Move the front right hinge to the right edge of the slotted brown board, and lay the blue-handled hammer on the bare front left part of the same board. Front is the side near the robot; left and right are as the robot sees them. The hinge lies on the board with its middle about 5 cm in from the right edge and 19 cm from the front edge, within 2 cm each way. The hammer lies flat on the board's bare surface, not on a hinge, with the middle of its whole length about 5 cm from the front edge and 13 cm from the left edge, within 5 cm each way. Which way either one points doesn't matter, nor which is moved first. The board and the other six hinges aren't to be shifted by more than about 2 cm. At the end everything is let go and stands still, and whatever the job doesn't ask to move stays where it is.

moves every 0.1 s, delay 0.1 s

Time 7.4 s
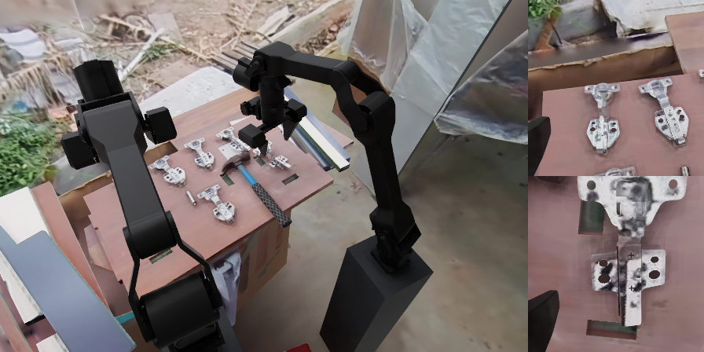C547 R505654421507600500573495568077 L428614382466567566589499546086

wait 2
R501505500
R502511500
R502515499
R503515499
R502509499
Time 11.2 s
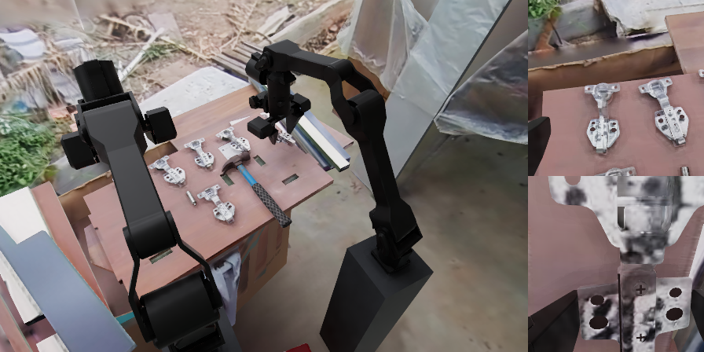C547 R510660436506600500573495568053 L428614382466567566589499546086

hold
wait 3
R499506499
R500512499
R502515499
R501514499
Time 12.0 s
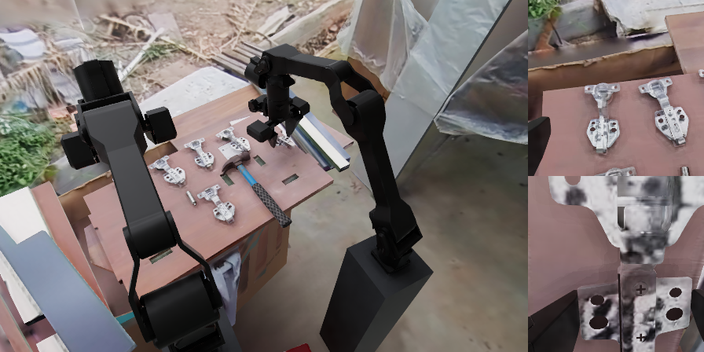C547 R510663436507600500573495568053 L428614382466567566589499546086

R500510499
R500507499
R501505500
R501504499500500500519
R500501499500500500519
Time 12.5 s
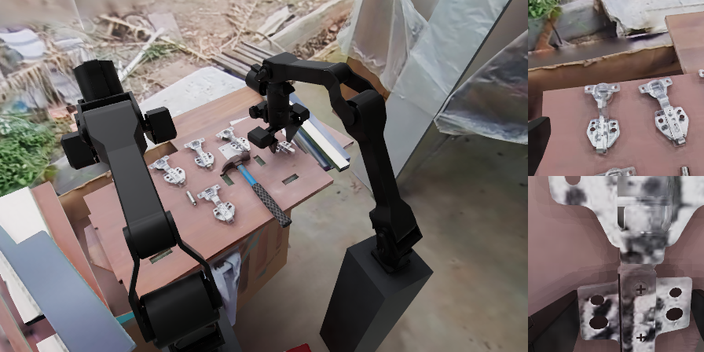C547 R510667435506600500573495568053 L428614382466567566589499546086

R500500500500500500518
hold
hold
hold
hold
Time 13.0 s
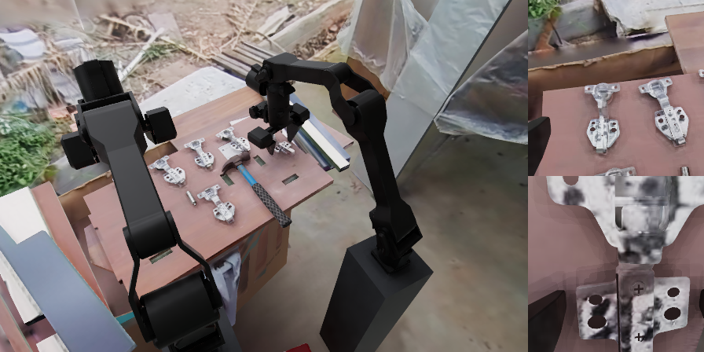C547 R510667436506600500573495568070 L428614382466567566589499546086

hold
R500495500500500500516
R499488499500500500516
R499485499500500500507
R500485500
R500485500
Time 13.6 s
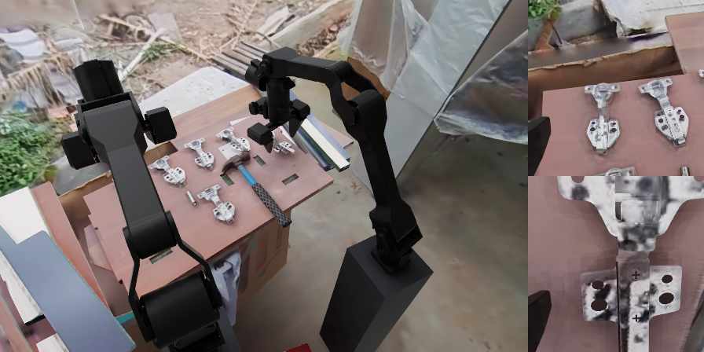C547 R510663435506600500573495568086 L428614382466567566589499546086

R499484500
R499485499
R500491499
R500497500
hold
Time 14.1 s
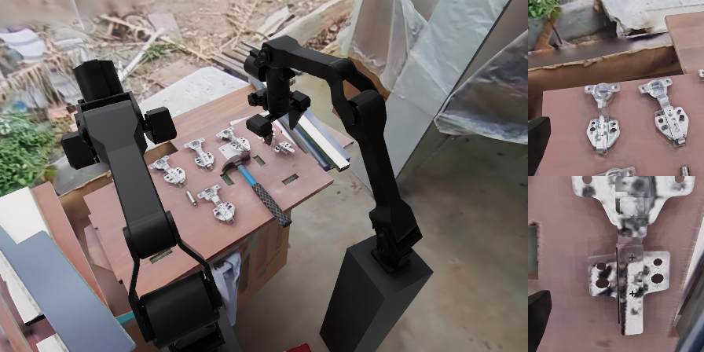C547 R509657435506600500573495568086 L428614382466567566589499546086

hold
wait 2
R507493505501500502500
R526477517504500505500
R549458526507500509500
R563448527510500510500
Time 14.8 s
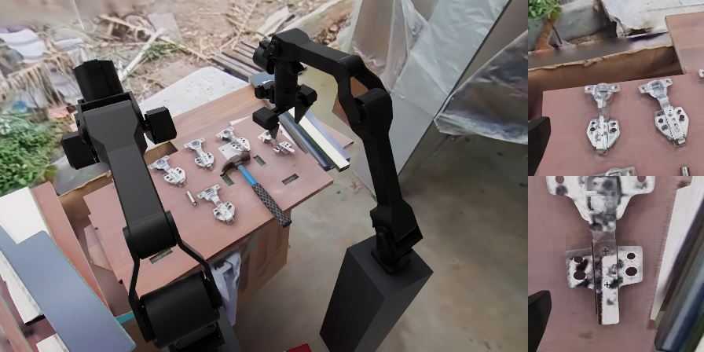C547 R516651440501600504573497568086 L428614382466567566589499546086

R560451520510499508500
R542467510507499505500
R518485503504499502500
R503497500
hold
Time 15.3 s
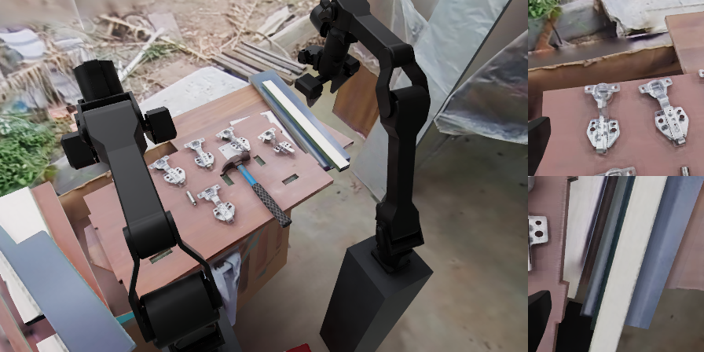C547 R536634447491598515573496568086 L428614382466567566589499546086

hold
hold
hold
L501501502499500499500
L506504509497501496500
L512509518495502492500
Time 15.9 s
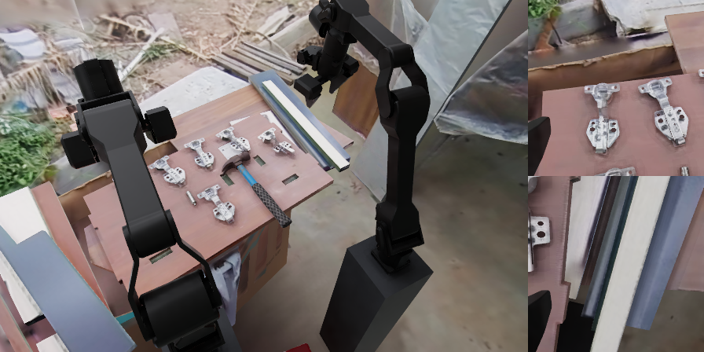C547 R536634447491598515573496568086 L428614383467568565589499546086

L520515527491502488500
L527520533488502485500
L534524536485501484500
L541530537483501484500
L547535535481501486500
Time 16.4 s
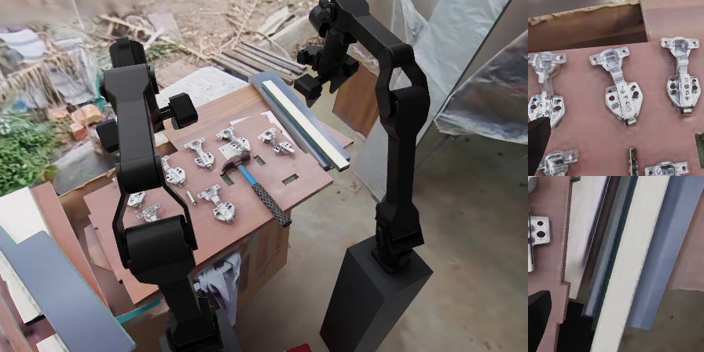C547 R536634447491598515573496568086 L440623398485585551588488545086

L552539531479500487500
L555541525478499490500
L555541518479499492500
L551540512480499495500
L547537506482499497500
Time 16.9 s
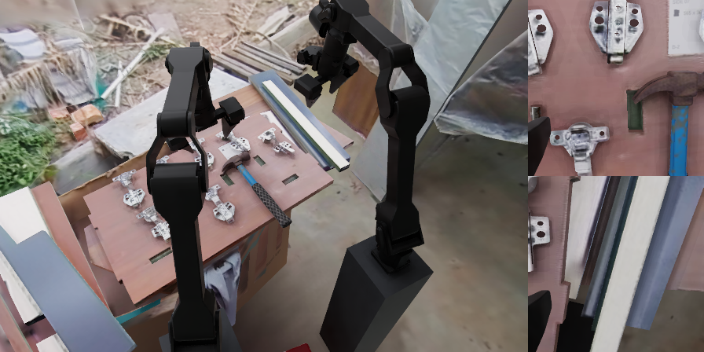C547 R536634447491598515573496568086 L467643411501598518586490550086

L539531502485498498500
L529523499489499499500
L517514499493499500500
L506506499497500501500
hold
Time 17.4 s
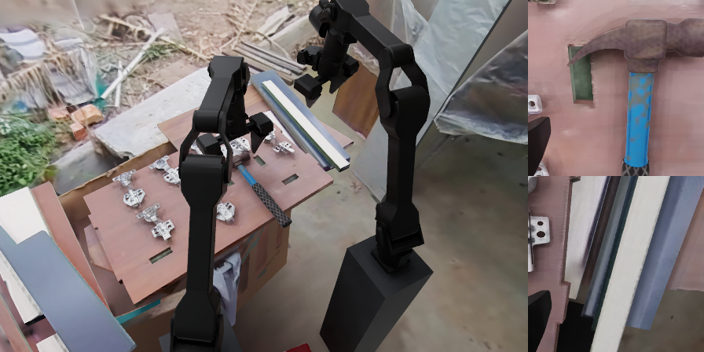C547 R536634447491598515573496568086 L482655411503600498585498553086

hold
hold
hold
L503506500500500500461
L507510499500501500461
L508513498500501500475
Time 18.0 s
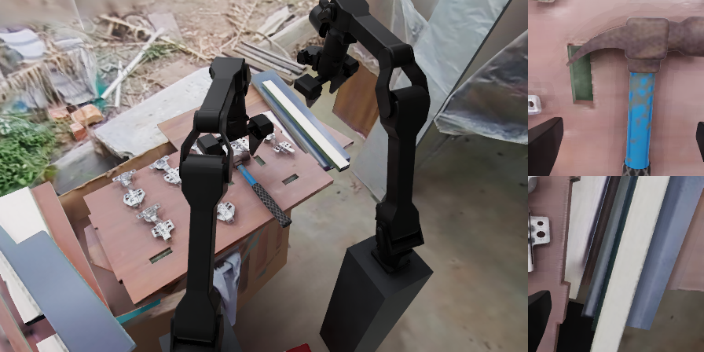C547 R536634447491598515573496568086 L482657411503600498585499553061

L508513499
L506508500500501500509
L502509500
L501512501
L500515500
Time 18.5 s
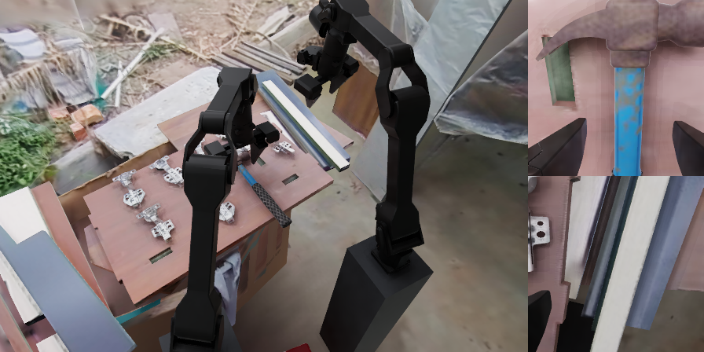C547 R536634447491598515573496568086 L485662411502600498585499552046

L500515500
L500512500
L501508501
L501506500
L500505499500500500460
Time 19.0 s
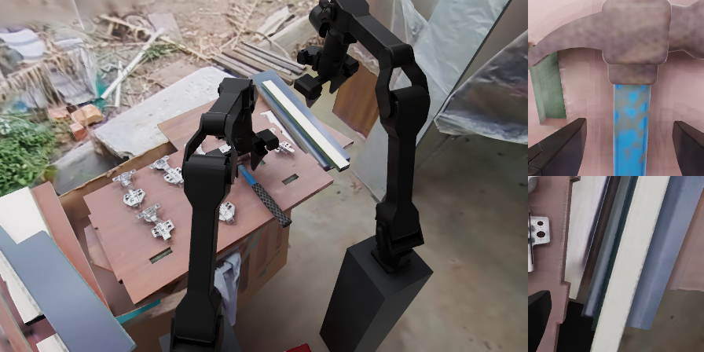C547 R536634447491598515573496568086 L485668411502600498585499552046

L499502500500500500460
L500499500500500500468
L501499500500500500480
L500499501501500500480
L500499501501500500480
